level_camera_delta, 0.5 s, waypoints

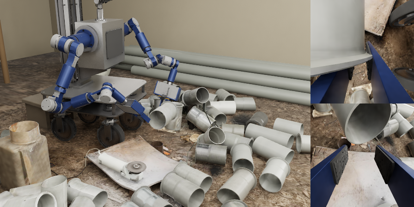R -57 685 1620, 60 72 34, 64 -18 -75, 44. L 36 717 1832, -30 91 -27, -90 -18 41, 14. Camera 967, 0 34 94, 100 0 0

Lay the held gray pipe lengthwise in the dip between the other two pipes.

R496474520484452494499 L500500500500500500486
